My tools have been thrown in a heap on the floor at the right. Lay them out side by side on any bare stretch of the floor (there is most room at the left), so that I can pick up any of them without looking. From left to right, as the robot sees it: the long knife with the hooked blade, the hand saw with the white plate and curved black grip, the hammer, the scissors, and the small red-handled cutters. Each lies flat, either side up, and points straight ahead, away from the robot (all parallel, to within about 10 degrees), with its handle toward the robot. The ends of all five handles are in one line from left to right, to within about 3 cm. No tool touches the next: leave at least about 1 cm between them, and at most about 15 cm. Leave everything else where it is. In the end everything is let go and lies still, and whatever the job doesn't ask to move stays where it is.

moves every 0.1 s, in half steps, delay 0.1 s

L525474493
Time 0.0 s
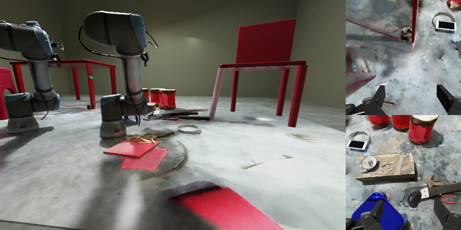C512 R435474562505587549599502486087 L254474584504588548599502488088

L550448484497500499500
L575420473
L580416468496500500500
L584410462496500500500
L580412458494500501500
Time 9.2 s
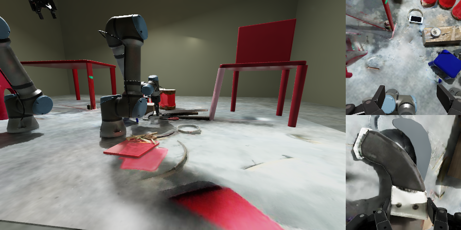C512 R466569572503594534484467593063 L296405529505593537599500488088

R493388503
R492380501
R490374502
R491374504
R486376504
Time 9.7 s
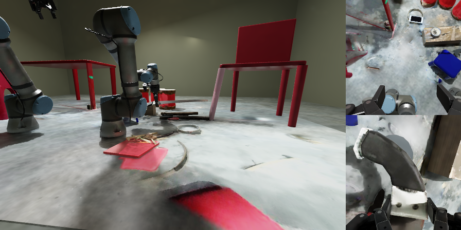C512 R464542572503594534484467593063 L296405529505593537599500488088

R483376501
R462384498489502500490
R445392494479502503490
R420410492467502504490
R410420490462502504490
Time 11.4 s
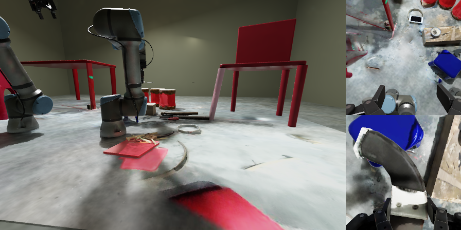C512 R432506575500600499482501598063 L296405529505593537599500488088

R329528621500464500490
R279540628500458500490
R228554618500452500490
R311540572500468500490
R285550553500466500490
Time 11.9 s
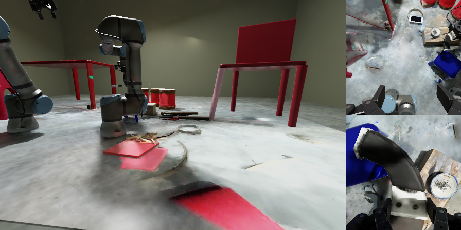C512 R384515600500600500452501587063 L296405529505593537599500488088

R235566534500460500490
R260558527502462499490
R249568492500462500490
R216584459502458499490
R242576458500462500490
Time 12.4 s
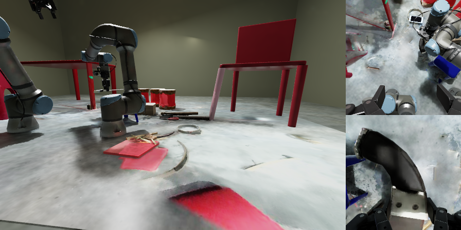C512 R328529602500600500428500570063 L296405529505593537599500488088

R256584426500464500490
R244594389500460500490
R270584398500464500490
R302584381500468500490
R307590359500468500490
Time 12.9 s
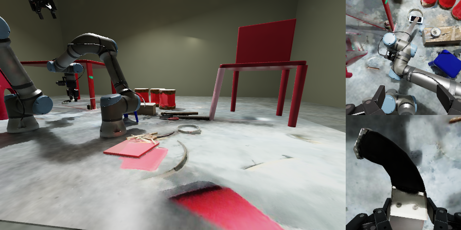C512 R281546584501600500413500549063 L296405529505593537599500488088

R327578369501472502490
R365570376502476499490
R385566381502478499490
R367576356500474500490
R424548409500484500490
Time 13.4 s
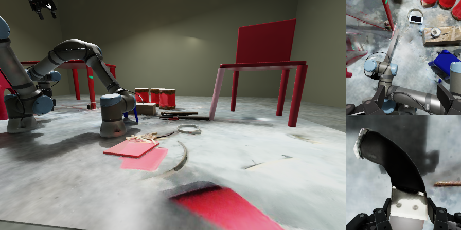C512 R245564554501600501404500529063 L296405529505593537599500488088

R468522458500494500490
R493506490
hold
hold
hold
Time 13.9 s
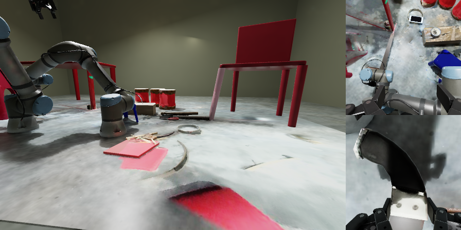C512 R238568546501600501403500524063 L296405529505593537599500488088

R500508509498490501490
R500516520496478502490
R499520527496470500490
R499524522496478500490
R500528515497486499490
R503532512498490501490
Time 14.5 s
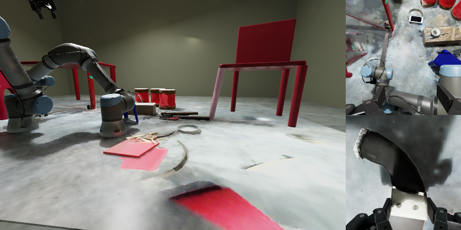C512 R238572549500600499400500509063 L296405529505593537599500488088

R503532512498490501490
R501522508498492501490
R502518504
R501516502
R501512502499500498514
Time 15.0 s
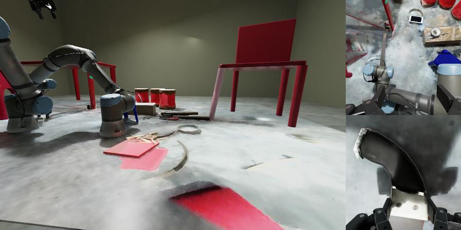C512 R238578551500600498400500504063 L296405529505593537599500488088

R503506501499500498513
R503500501500500500513
R503502501500500500507
hold
hold
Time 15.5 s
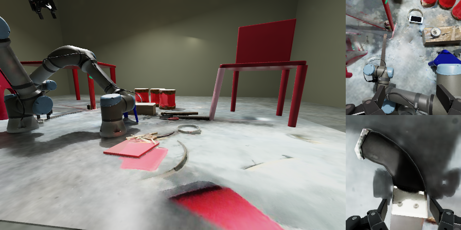C512 R238579551500600498400500504076 L296405529505593537599500488088

hold
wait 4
R500462500
R500424500
R505386502501500502495
R511378504501500502495
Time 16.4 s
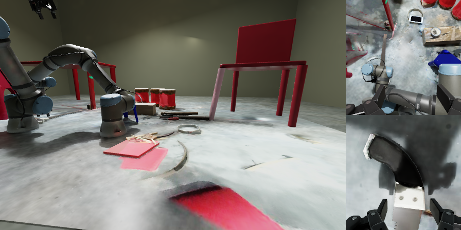C512 R239571551501600498400501504075 L296405529505593537599500488088

R535382515501488502493
R554390522500476500500
R581408529500462500495
R591420531500460500500
R599430534501458502495
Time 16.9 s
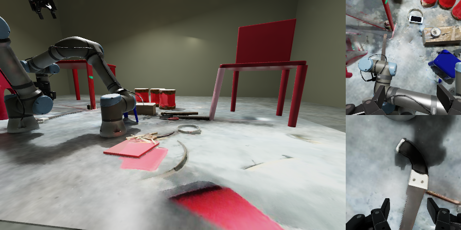C512 R249547555501600498401501488067 L296405529505593537599500488088

R599430534503458501500
R599430534503458501494
R599428534500458500500
R599428534500458500494
R598428533500458500500
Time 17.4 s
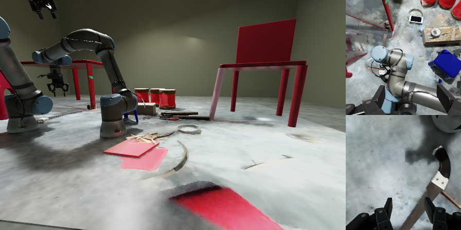C512 R274530564501600499412500453060 L296405529505593537599500488088

R598430533501458502495
R599430534500458500500
R599430534500458500495
R598430533500458500500
R599430534501458502495
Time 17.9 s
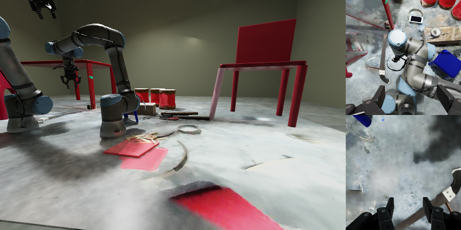C512 R296514572501600499432500427052 L296405529505593537599500488088

R598430533501458502500
R562454520501474502500
R526480508500488500500
hold
hold
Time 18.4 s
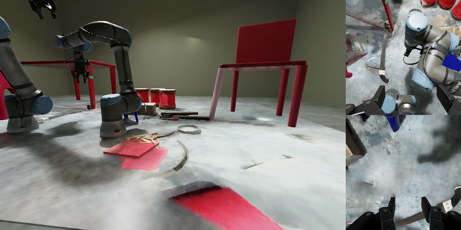C512 R309505576500600500447500415050 L296405529505593537599500488088

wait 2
R504502505
R520508520
R546516543500498500500
R575528565499496498500
R601536582498494496500
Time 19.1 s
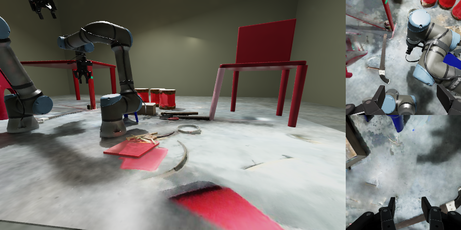C512 R314507581501600500448500415050 L296405529505593537599500488088

R626544595498492496500
R653550602498492496500
R679556601498490496500
R704560597497490497500
R723564586497488497500
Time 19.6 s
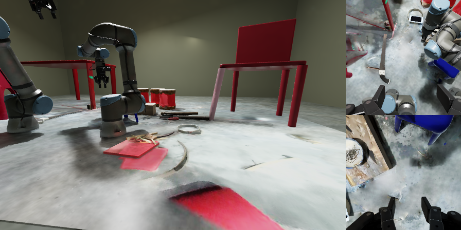C512 R350519605504600499454500411050 L296405529505593537599500488088

R741566572497490497500
R752568553495488498500
R762568531495488498500
R765570508494488501500
R762568483496488500500
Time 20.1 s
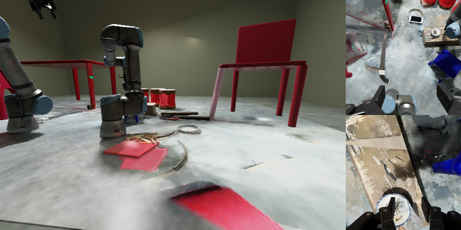C512 R407533616505600495463498407050 L296405529505593537599500488088

R753566463494488501500
R740564443494488501500
R722560428495490502500
R701556416495490502500
R679550411497492503500
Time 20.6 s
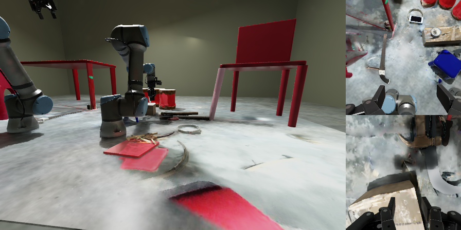C512 R461547603505600492471493404050 L296405529505593537599500488088

R653546411497492503500
R627538417497494503500
R597530428496494502500
R571522444
R543516463
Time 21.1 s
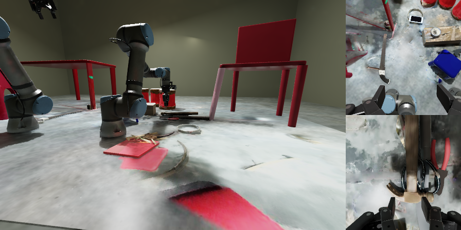C512 R488555586503599490477491403050 L296405529505593537599500488088

R519508483
R504504494
hold
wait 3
R502512499496500502494
R504524498492500501494
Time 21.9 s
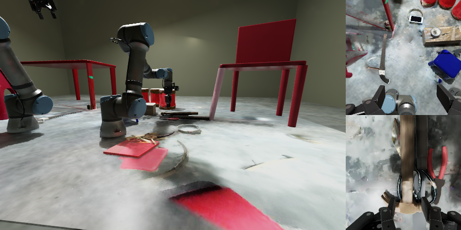C512 R490556584503599489477490403049 L296405529505593537599500488088

R504532498488500503495
R504530498487500501500
R504530498487500501500
R502524499492500501500
R499524498
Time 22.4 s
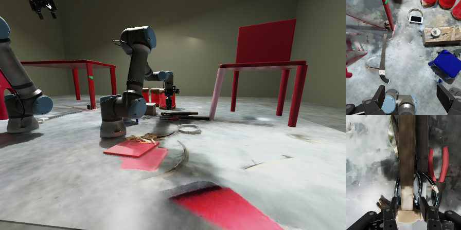C512 R491563583502598481477482405044 L296405529505593537599500488088

R499526498
R501532493
R501534493
R499528494
R500522496
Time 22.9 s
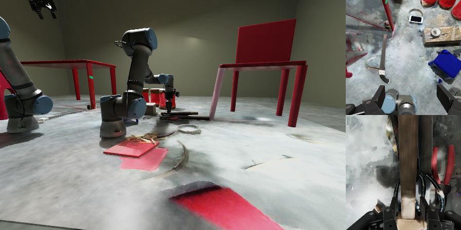C512 R491570582501598480477481405044 L296405529505593537599500488088

R501516497
R501510497500500500460
R500504500500500500460
R500500500500500500460
R500500500500500500472
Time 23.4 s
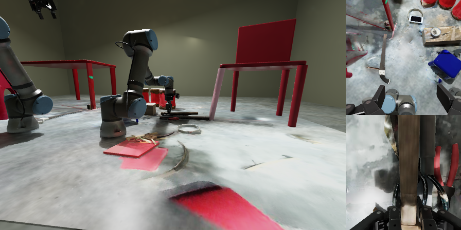C512 R491572581501598480477481405028 L296405529505593537599500488088

R500500500500500500472
R500500500500500500472
hold
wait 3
R500462500
R500424500
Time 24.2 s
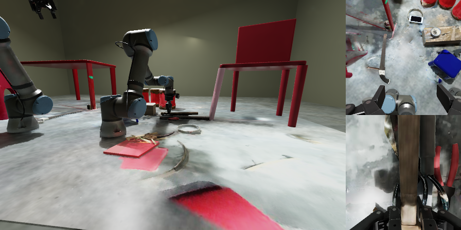C512 R491572581501598480477481405028 L296405529505593537599500488088

R495384502
R488376503
R464384503502512499490
R444398503504524500490
R423416504508536499490
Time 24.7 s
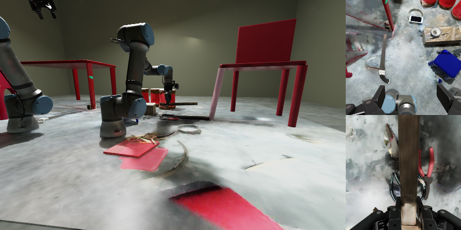C512 R488549581501598480473481406028 L296405529505593537599500488088

R417426505511540500490
R407434502510542498490
R406438501508542499490
R406436501508542499490
R409438502508542499490
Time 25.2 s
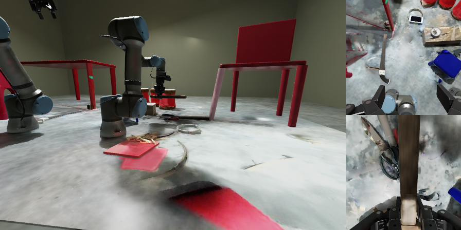C512 R468533582497599487444487418028 L296405529505593537599500488088

R408436500508542499490
R408438500507540497490
R408436500507540497490
R408438500508542494490
R408436500508542494490
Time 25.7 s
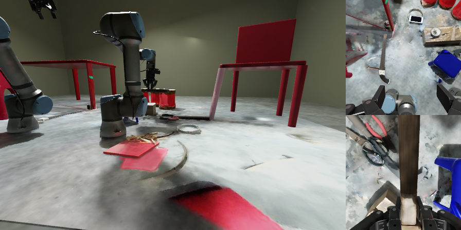C512 R446518582496600495418494443028 L296405529505593537599500488088

R408438500506542495490
R409436502506540495490
R409436502506542493490
R441456500505526496490
R474480501502512499490
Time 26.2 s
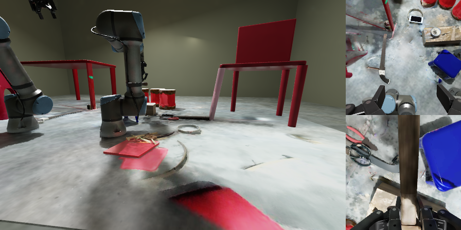C512 R426505582500600500404500471028 L296405529505593537599500488088

hold
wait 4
R494500505
R477506517500502500490
R448516536500504500490
R417526555500508500490
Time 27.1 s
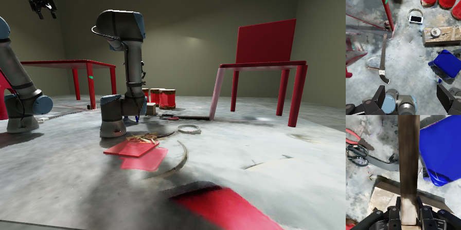C512 R424506583500600500404500472028 L296405529505593537599500488088

R390538567500512500490
R362548573500514500490
R334560575498516501490
R309568568498516501490
R288578556498518501490
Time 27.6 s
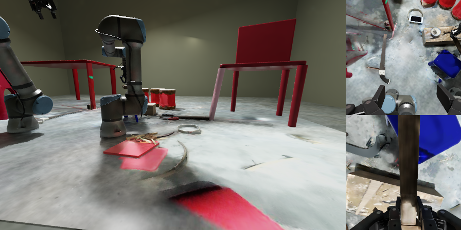C512 R391517600499600500401499483028 L296405529505593537599500488088

R270586540499518498490
R259594521499520498490
R254600499499520498490
R257606476498520501490
R263606455500518500490
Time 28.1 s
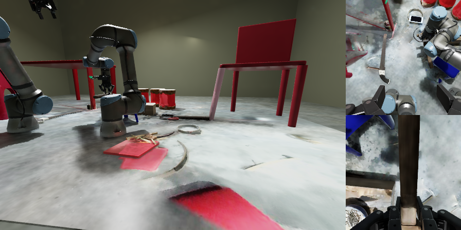C512 R337539604500600499400500499028 L296405529505593537599500488088

R277606438500518500490
R297600425499516498490
R322594420499516498490
R350584421499512498490
R379572427500510500490
